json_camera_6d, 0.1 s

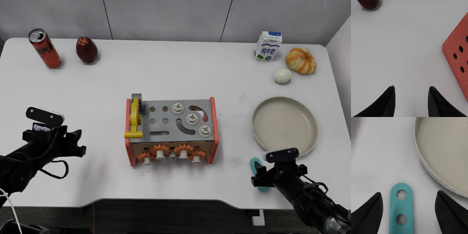R 259 131 806, -12 -26 96, 97 -22 6, 51. L -260 38 708, 18 -29 94, 96 26 -10, 31. Camera 851, 3 -41 -91
{"right": {"position": [0.259, 0.131, 0.806], "rotation": [-0.193, -0.940, -0.280, 0.974, -0.219, 0.065], "gripper": 0.051}, "left": {"position": [-0.260, 0.038, 0.708], "rotation": [0.214, -0.922, -0.322, 0.960, 0.260, -0.104], "gripper": 0.031}}

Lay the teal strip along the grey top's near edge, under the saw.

{"right": {"position": [0.259, 0.138, 0.810], "rotation": [-0.193, -0.950, -0.244, 0.973, -0.216, 0.074], "gripper": 0.052}, "left": {"position": [-0.260, 0.038, 0.708], "rotation": [0.217, -0.921, -0.323, 0.960, 0.262, -0.103], "gripper": 0.031}}
